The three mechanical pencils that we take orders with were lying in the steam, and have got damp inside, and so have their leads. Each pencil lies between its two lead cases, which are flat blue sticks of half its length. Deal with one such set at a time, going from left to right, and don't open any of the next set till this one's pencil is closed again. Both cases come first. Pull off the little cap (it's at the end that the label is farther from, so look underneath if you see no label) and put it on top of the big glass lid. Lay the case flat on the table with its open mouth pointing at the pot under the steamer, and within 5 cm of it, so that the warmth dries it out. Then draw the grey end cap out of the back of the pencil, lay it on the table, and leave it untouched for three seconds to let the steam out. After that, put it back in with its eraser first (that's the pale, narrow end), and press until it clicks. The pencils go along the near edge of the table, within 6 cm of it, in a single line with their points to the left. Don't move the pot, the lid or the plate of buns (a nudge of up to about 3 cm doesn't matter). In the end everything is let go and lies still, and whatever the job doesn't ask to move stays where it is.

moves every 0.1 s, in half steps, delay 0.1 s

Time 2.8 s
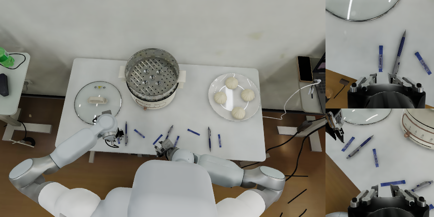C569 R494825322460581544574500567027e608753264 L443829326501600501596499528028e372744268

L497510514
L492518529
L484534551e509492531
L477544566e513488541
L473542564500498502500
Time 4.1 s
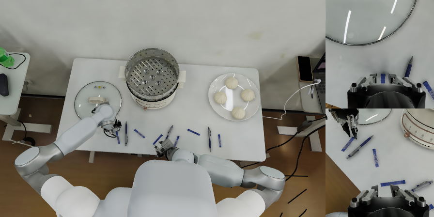C569 R494825322460581544574500567027e608752264 L437842342501600502596499529028e376741279

L504506498e497480514
L500504498
L498504496
L498504496
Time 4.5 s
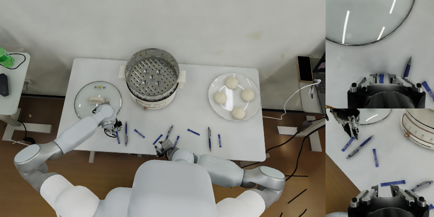C569 R494825322460581544574500567027e608752264 L438842342501600502596498529028e376739281

L498504496
L498504496
L498504496
L498504496
L498504496
L498504496
L498504496
L498504496
L498504496
L498504496
L498504496
L498506496
L498508496
L498510496
L498508496e499490508
L498508496e499490508
L496508496
L496508496
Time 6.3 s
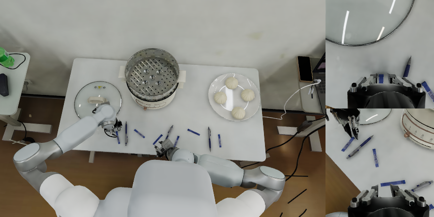C569 R494825322460581544574500567027e608752264 L438842342502600502596498529026e376737282

L498508496
L498508496
L498508496
L496508496
L496508496
L498508496
L498508496
L496508496
L496508496
L498508496
L498508496
L496506496
L496502496
Re506478526 L498502496
Re507470534 L498500496
R506500503 L498502496498500500473e497486508
R504500502 L498502496498500500473e497484508
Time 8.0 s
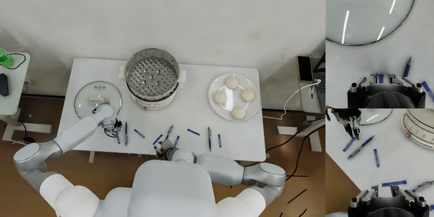C569 R494825322460580544574500568027e608749267 L438842342502600501596498529018e375737282

Re504476524 L494502498500500502482
Re504476524 L496500500500500502491
L500488498500500500491
L502478498500500498491
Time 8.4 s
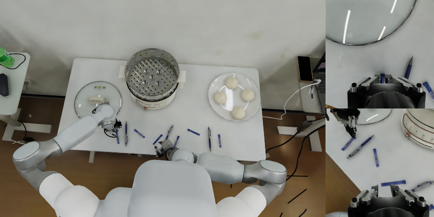C569 R494825322460581544574500568027e609747270 L437842342501600501596499529009e375735283

Re503470532 L508458503502498500491
Re503462540 L517446507502496500491
R500500506 L559452509502486498491
R495504506 L589464509502474500491
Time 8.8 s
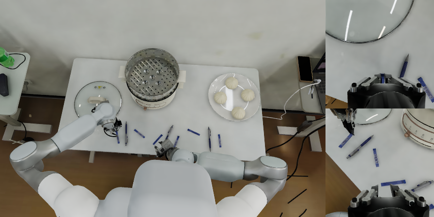C569 R494825322460581544574500567027e609744273 L439835341501600501594499533009e375735284

R489514509 L627478506502468498491
R483518515e482478546 L635484505500464498491
R479520516e478474554 L627488506500466498491
R482516520 L617490508502468498491
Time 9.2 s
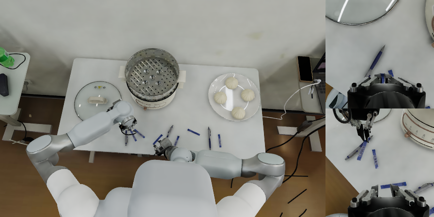C569 R492828324460581544574500567027e607743277 L462832342500600501583499556009e386741292

R487512511 L577492508502478498491
R492508505 L545494504500490500491e527490530
R496506500e494478525 L513496507e508480521
R498504500e496478522 L507496507
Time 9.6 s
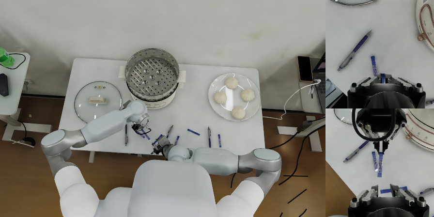C569 R490829326460580544574500567027e604742281 L475831343501600501574499567009e395744298

L502498504
L502498504
R502504498 L502498504
R502504498 L502498504
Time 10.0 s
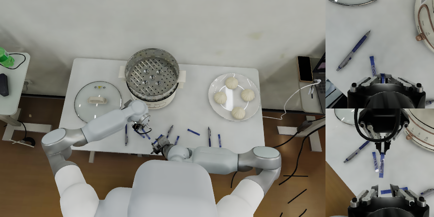C569 R490829327460580544574500568027e604741282 L476831343500600501575499567009e396743299

hold
hold
hold
hold
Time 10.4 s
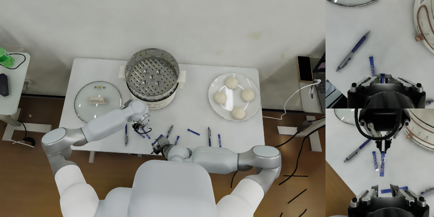C569 R490830326460581544574500568027e604740283 L476830343500600501575499567009e396743299

hold
R496502502
R495502506
R485506515
R478510524e474494530
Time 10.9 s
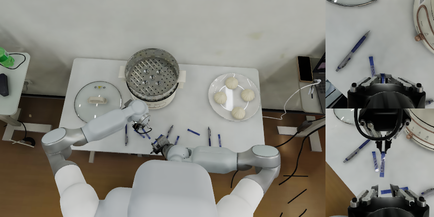C569 R489830327460581544574500567027e602740284 L476830344500600502575499567009e396742299

R472512526e471492535 Le495484508
R474510526 Le495482508
R481506514 L494500502
R488502505
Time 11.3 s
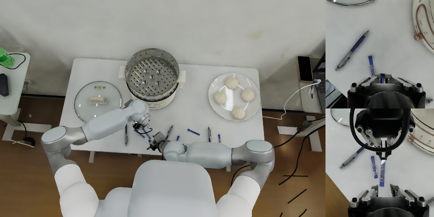C569 R485833332460581544574500567027e598740289 L476830344501600502575499566009e396741301

R494500500500500502472
R498500500500500502472e495484514
R500500500500500500482e495480516
R502498502500500498490
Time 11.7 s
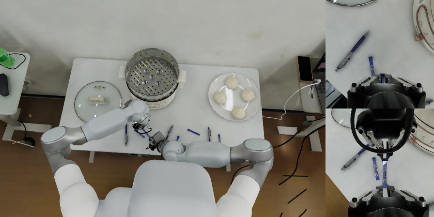C569 R484833332460580544574501567010e597739290 L476831344501600502575499566009e396740301

R504498500500500500490 L496498504e494486504
R508500495500500500490 L494500504e494486504
R511500489 L489500511
R515502485 L485502515
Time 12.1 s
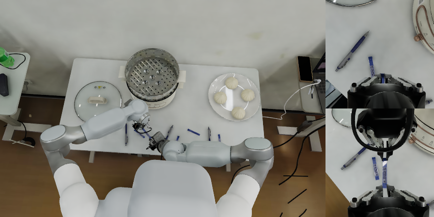C569 R485833332460580544574500567010e597738291 L476830344501600501575499566009e395739301

R513502485 L487500513
R509504485e504486506 L495498510
R505502490e501486508 L499498508
R504500496 L500498506
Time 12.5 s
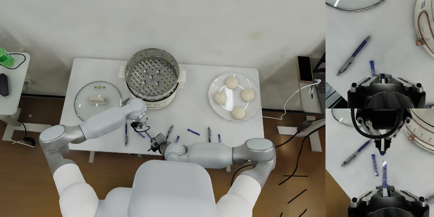C569 R487833330460580544574500567010e599737290 L473831346500600501575499567009e395739301

L502498506
L502498504
R500500496 L502498504
R500502496 L502498502
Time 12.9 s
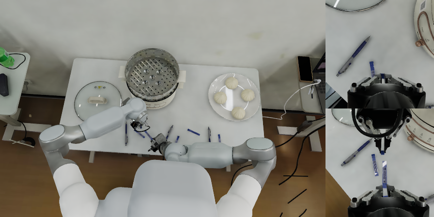C569 R487833330460580544574500567010e599736291 L473831346500600501575499567009e395739301

hold
hold
hold
hold
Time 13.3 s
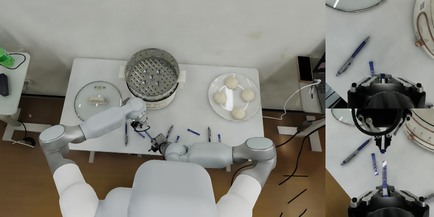C569 R487833330460581544574500567010e598737291 L473830346500600501575499567009e394738301

R499502510500508500490 L489498507500502498491
R500502522500516500490 L475496512500506498491
R501510562504542500490 L428490532500512500491
R504518596508566499490 L394486549500520502491
R493524605512574505490 L367484563502520502491
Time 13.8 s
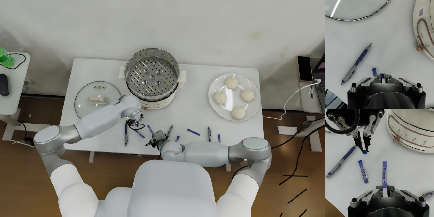C569 R489834340472579554587498549010e593741291 L465829350502600501580498560009e390736299

R486524603517574509490e390600485 L367482563502522500491e453478468
R486532577513552507490e410580479 L361482564500522502491e461482471
R484538549507532507490 L363486561500520502491
R494536531504516502490 L365486561500520502491
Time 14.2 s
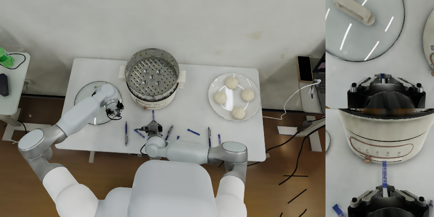C569 R489838359495572569600500507010e577756290 L439825362502600501590498543009e381729294

R498532520 L363484563500522502491
R497522508 L390506551500516502491
R500512504 L405524538500510504491
R502504504500500500514 L435550519500506506491e541408559
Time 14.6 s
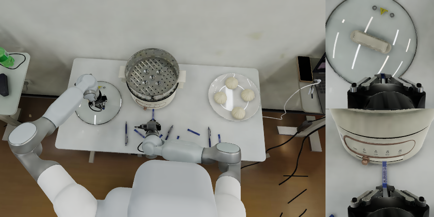C569 R488843363499571570600500502010e571759290 L419825372505600501595495531009e379716297

R502504504500500500513 L443564513501504508491e537470541
R504502504500500500511 L454550504499500510491
R504502504 L492534497
R504500504 L500518498500500500514
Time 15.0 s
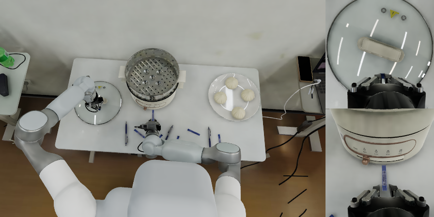C569 R488843363498571570600500502021e571759290 L413835374502600501596498528009e385708304

R504502502 L496512498500498500514
L496506498500498500511
L496504498
L498504498
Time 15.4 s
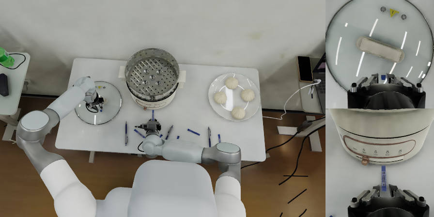C569 R488843363498571570600500502021e571759290 L412836374502600501596498529021e385709305

L498504498
L498504498
hold
hold
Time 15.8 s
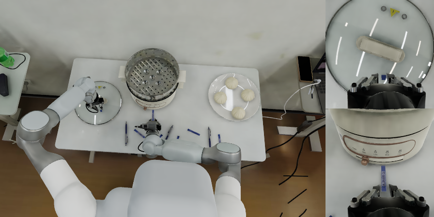C569 R488843363498571570600500502021e572759290 L412836374502600501596498529021e385709305

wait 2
R500490500 L500490500
R500480500 L500482500
R498466494498496500500 L502466498500506500500
R495458488496490498500 L506456496500512498500
R491466463487470493505 L513464485501534492505
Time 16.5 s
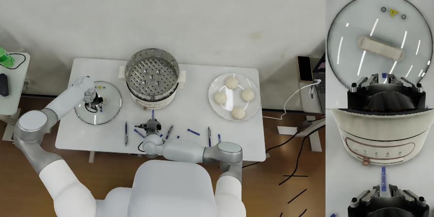C569 R488840362497572569600499505021e574757290 L412833373503600501596497527021e386704305

R487478437479450490505 L512474473501556488505
R487488421479436490500e566456503 L502482456503570488500e548410526
R489492417481430492500e565448505 L496486454505576486500e508452497
R493498412486430495500 L512492451507572483500
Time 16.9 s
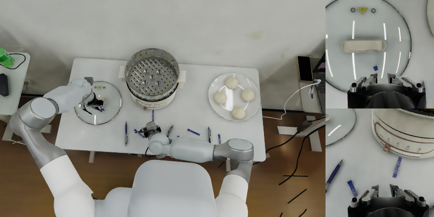C569 R483837347478582553590497543026e583749292 L416828368514599501598486486025e393687310

R493496420490430499500 L520494456510570481500
R501498442494450500500 L524492456512570479500
R505496465498468500500e514434529 L522492456514570479500
R501498482500484500500e499444532 L522492456518570478500
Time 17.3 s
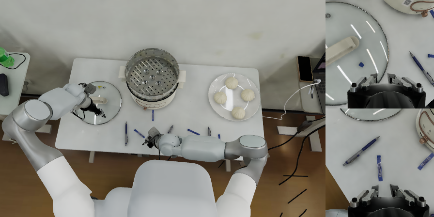C569 R481837331459585532563502578026e592738295 L419827358530595498569477431025e389684307

R502494502504494498500 L521494458520568478500
R496494500 L522494456524566478500
R494496498e490474519 L523494458526566480500
R494496498e488468523 L521494458526560480500
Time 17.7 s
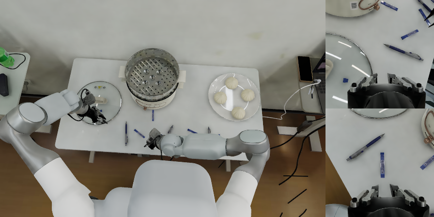C569 R482837331459585531562501579026e592732298 L423827350543590496523485404025e386684304

R496496502 L521492464526556480500e468512473
L512496475519536486500e472512476
L513498489511518491500
Re491476517 L510498497504508498500
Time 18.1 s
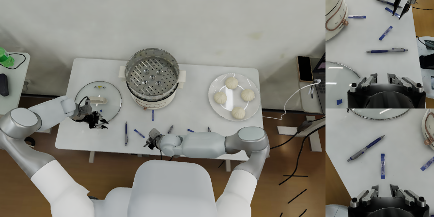C569 R481837331459585532561500579026e590729300 L425826345550586495494498400025e382685300

Re491476515
hold
hold
hold
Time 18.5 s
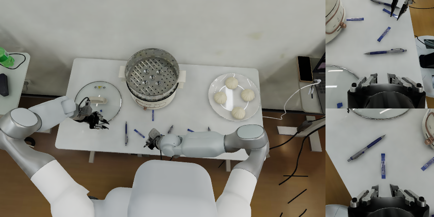C569 R481837331459585532561500579026e589728302 L426826345550586495493498400025e382685300

hold
hold
hold
hold
hold
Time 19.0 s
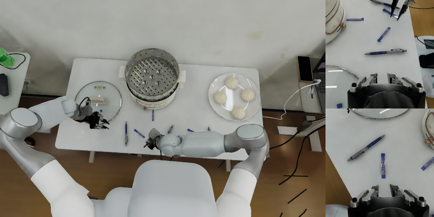C569 R481837331459585532561500579026e589727302 L426826345550586495493498400025e382685301

R493506507
R483512513
R470522525
R458528530
R462526525e453506520
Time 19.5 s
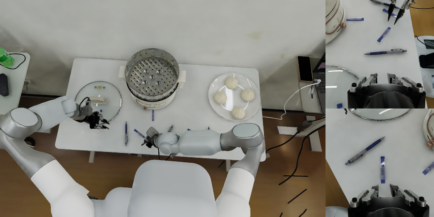C569 R478839335459585532561500579026e585728304 L426826345550586495493498400025e382685301

R471520516e461502517
R487514509
R495510506
R500510502
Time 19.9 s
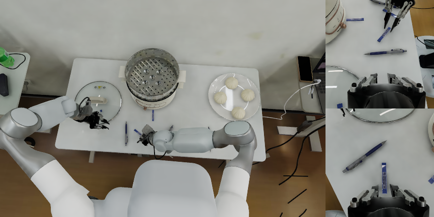C569 R473843338458585532561500579026e579730306 L426826345550586495493498400025e382685301

R502512500
R502514498
R502514500
R504514498
